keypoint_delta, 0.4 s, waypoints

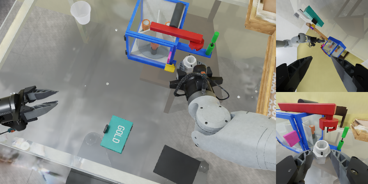R 158 745 355, -6 45 89, 100 -1 7, 40. L -240 711 238, 96 2 27, -23 58 78, 54. Camera 834, 0 94 34, 100 0 0

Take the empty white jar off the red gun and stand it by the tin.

R460509451448500465363501477 L500500500499502504501497496
